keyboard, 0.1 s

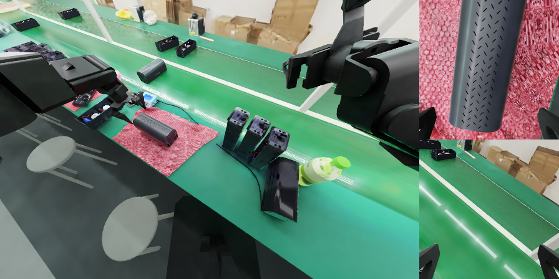R 244 150 319, -1 33 94, 95 -30 11, 99. L -352 434 393, 23 97 -9, -37 0 -93, 99. Base. Camera 585, 0 86 50, 100 0 0

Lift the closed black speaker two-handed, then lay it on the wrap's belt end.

L> a2 f1 w2 i1 e2 j1
